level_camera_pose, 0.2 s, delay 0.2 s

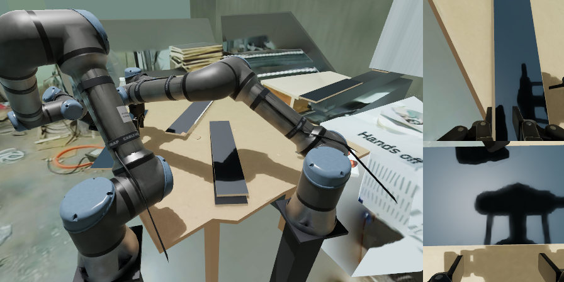R -377 571 1011, -7 100 0, -2 0 100, 87. L -512 546 1002, 44 76 48, 86 -50 1, 28. Camera 584, 0 53 85, 100 0 0
R406643503493600500498500600087 L372637500544576548586450501028

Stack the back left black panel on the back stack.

R406646503493600500498500600087 L372639501544576548586449502028
